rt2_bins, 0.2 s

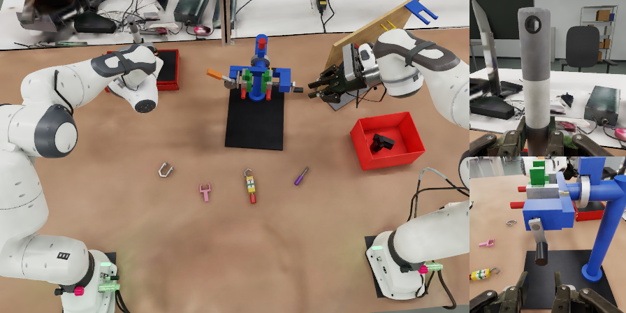R 497 -265 287, 11 83 -55, 99 -13 0, 35. L 808 342 211, 97 15 -21, 15 -99 0, 28. Camera -164 24 1267, 41 -2 -91, -6 -100 -1

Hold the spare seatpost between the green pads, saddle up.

0 128 128 128 128 128 128 155 128 129 151 128 128 128 255
